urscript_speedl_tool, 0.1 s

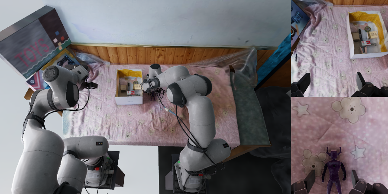R 73 1144 777, 0 100 0, 100 0 -3, 72. L -345 759 563, 5 88 47, 100 -4 -5, 89. Camera 1157, 1 84 55, 100 -1 0

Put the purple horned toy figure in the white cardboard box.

speedl(in_tool([0.000, 0.000, 0.000, 0.00, 0.00, 0.00]), a=5) # right
rq_move(60) # right
speedl(in_tool([0.000, 0.000, 0.000, 0.00, 0.00, 0.00]), a=5) # left
rq_move(0) # left
